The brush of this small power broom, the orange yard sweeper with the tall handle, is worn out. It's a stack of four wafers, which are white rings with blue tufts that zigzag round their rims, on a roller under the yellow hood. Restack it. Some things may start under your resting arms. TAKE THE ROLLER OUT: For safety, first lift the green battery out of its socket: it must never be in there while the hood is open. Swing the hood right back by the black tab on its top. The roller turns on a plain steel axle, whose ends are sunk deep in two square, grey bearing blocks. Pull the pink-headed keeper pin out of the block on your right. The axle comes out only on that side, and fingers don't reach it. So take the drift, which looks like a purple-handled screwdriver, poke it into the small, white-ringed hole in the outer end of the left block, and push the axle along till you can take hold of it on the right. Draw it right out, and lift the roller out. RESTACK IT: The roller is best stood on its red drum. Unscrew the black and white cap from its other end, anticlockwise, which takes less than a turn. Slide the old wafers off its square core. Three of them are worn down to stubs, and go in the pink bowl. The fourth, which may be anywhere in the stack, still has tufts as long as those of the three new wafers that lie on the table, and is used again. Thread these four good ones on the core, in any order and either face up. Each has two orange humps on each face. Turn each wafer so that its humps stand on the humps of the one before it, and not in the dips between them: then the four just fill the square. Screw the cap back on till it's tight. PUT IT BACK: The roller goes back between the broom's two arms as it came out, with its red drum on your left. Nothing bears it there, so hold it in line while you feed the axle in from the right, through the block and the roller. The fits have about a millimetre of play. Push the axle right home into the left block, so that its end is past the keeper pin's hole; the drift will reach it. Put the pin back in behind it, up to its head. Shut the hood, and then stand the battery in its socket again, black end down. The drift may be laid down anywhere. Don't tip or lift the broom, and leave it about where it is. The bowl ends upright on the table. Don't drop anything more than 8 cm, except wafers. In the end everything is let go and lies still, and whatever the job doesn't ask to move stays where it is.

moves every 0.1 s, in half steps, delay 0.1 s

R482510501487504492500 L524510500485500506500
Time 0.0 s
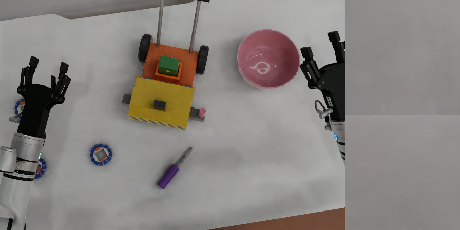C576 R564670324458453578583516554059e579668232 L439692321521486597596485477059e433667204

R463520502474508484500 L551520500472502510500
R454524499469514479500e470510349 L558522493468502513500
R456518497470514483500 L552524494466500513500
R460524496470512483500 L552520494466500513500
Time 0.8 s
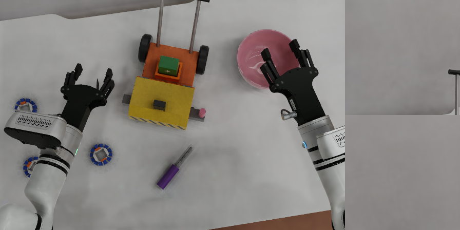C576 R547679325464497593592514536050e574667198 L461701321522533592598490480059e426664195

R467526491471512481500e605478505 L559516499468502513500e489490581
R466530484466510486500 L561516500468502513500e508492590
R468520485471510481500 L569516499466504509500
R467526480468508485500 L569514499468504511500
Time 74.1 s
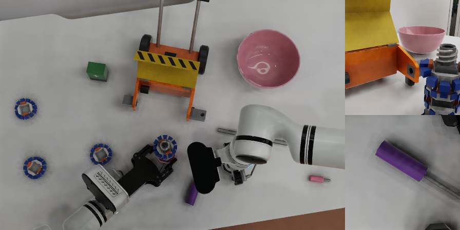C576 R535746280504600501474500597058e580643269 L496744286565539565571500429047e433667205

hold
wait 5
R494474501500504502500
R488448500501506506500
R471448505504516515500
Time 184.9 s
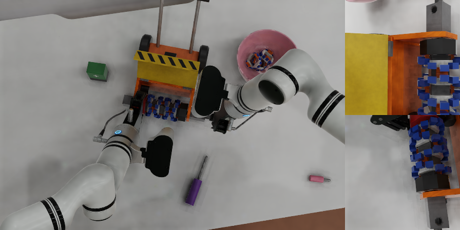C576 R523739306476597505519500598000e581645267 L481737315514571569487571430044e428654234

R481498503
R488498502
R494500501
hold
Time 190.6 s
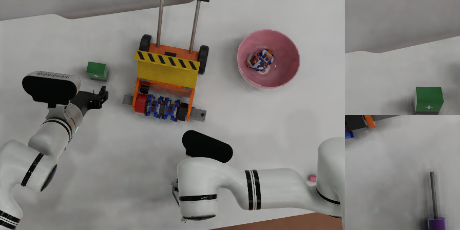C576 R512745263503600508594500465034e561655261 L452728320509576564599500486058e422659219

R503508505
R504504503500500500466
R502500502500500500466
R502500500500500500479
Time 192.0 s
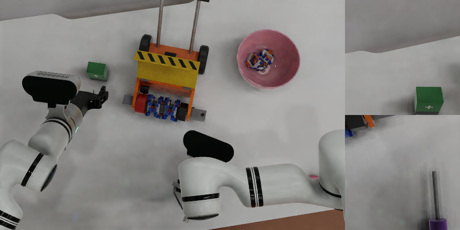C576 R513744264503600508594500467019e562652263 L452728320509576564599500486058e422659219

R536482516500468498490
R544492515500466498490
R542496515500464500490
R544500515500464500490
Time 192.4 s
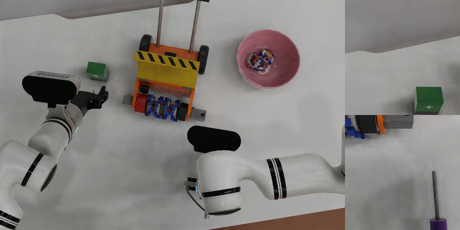C576 R520740267501600509600500490019e570648267 L452728320509576564599500486058e422659219

R544500519500464500490
R542498517500464500490
R540498519500464500490
R538498518500464500490
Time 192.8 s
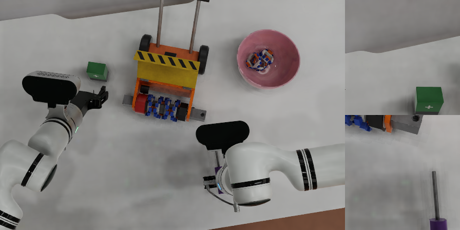C576 R528740270499600509598500519019e579642270 L452728320509576564599500486058e422659219

R537498522500464500490
R533498523500464500490
R530498527500466500490e535482497
R525498532500464500490e529484495
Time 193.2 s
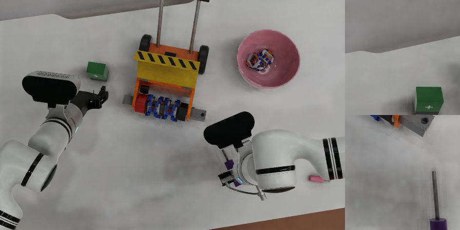C576 R535739275496600508589500546019e587636272 L452728320509576564599500486058e422659219

R523500534500466500490
R518498539500466500490
R516498541500466500490
R513498545500466500490e508486501
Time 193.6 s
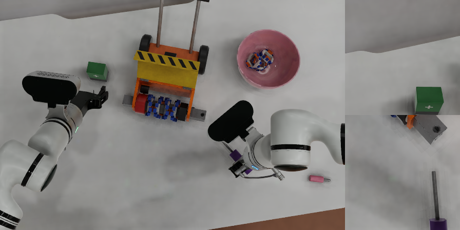C576 R539739281494600506572500569020e591631272 L452728320509576564599500486058e422659219

R511498544500464500490e506492501
R509498544500466500490
R509496546500466500490
R505496543502470502490
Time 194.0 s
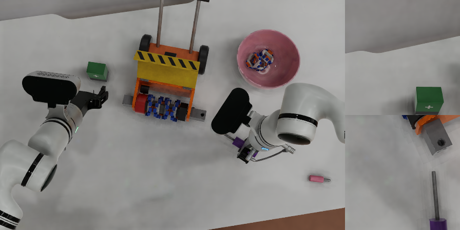C576 R542738290493600504549500587020e591629273 L452728320509576564599500486058e422659219

R506498537502476500490
R503498531500480500490
R499498518500490500490
R498500512500492500490e498510498
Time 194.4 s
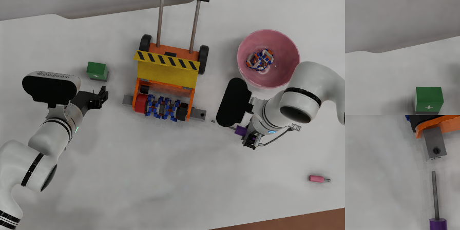C576 R543738297492600503533500594020e590627274 L452728320509576564599500486058e422659219

R498500512500488502490e498510498
R502500512500490500490
R502500512500490500490
R502500514500490500490
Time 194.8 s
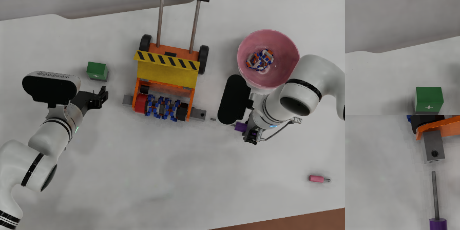C576 R543738300492600503525499597020e589628274 L452728320509576564599500486058e422659219

R500500512498490500490
R499500508498492500490
hold
hold
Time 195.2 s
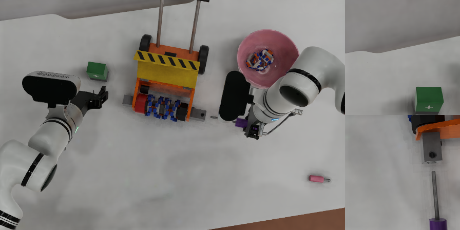C576 R543738302492600502519500598020e588628275 L452728320509576564599500486058e422659219

hold
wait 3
R494500501
R488500502
R481500503
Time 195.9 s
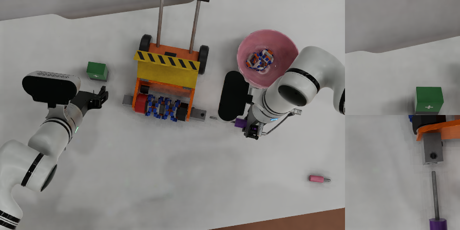C576 R543738302492600501519500598020e587628275 L452728320509576564599500486058e422659219

R481500503
R483500503
R485500504
R484498501
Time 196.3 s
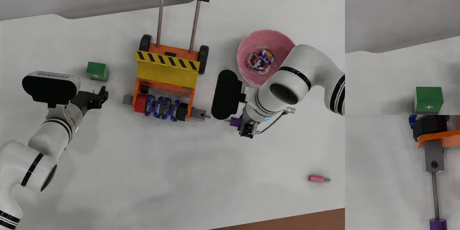C576 R540738303493600501519500598020e584628276 L452728320509576564599500486058e422659219

R484498501
R483500503
R485500504
R492500501
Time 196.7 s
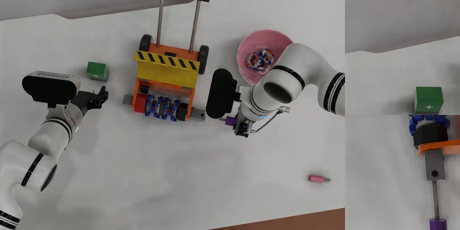C576 R537738303492600501519500598020e583629276 L452728320509576564599500486058e422659219

R494498499
R496498499
hold
hold
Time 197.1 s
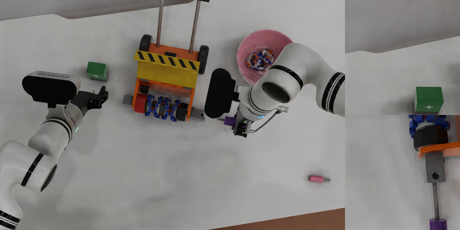C576 R537738303492600501519500598020e583629276 L452728320509576564599500486058e422659219

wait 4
R521500497
R544500493
R550504490
R540504488
R537508470
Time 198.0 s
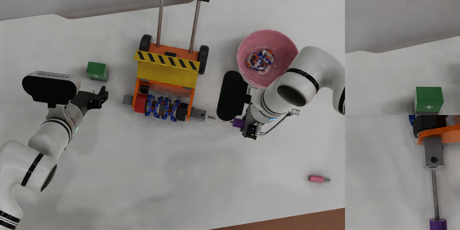C576 R542737302491600502519500598020e588628275 L452728320509576564599500486058e422659219

R543510456
R537510461
R528510474
R526510476
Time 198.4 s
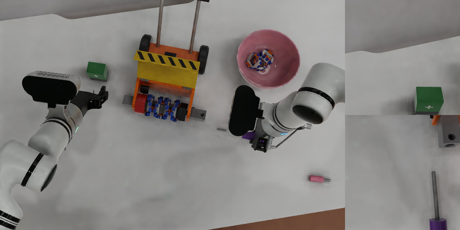C576 R547739295491600502519500598020e594627272 L452728320509576564599500486058e422659219

R523508481
R516514488e512516488
R515520492e508520487
R516522488
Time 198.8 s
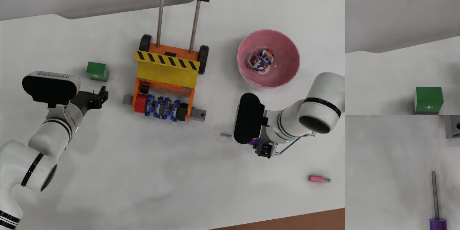C576 R550740292491600502519500598020e597628270 L452728320509576564599500486058e422659219

R513516492
R509516493
R509518495
R509518497
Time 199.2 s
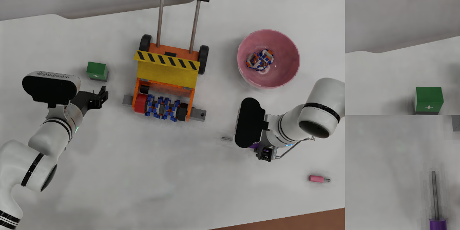C576 R550743291491600502519500598020e597630269 L452728320509576564599500486058e422659219

R511518498
R509512497500500498517
R511506498500500498517
R509504495500500498513
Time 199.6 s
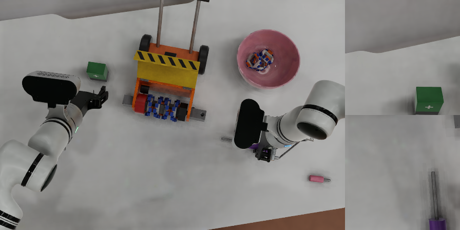C576 R550745291491600502519500598027e597632269 L452728320509576564599500486058e422659219

R509504497
R511504498
R511504498
R509502497
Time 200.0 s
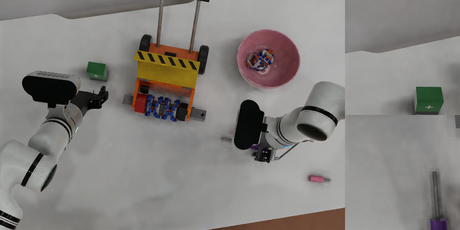C576 R551745291491600502519500598034e597632269 L452728320509576564599500486058e422659219

R506502501
R504502501
hold
hold
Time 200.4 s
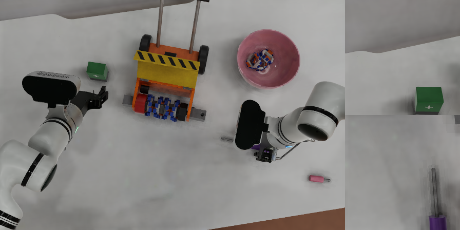C576 R552746291492600502519499598034e597632269 L452728320509576564599500486058e422659219

hold
R503472496499498496500
R505444497497498491500
R517452497497498479500
R530472489497498469500
